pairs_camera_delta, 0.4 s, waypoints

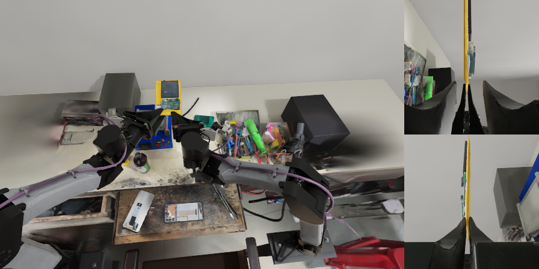R -92 -68 696, -17 -83 53, -6 54 84, 3. L -146 -69 690, 38 -77 51, 4 -54 -84, 33. Camera 814, 3 -53 -85

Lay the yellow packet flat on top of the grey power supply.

R: position x=+0 y=+0 z=+0 grip=-3 | L: position x=-1 y=+1 z=+4 rotation rx=-0.6 ry=-0.2 rz=+0.7
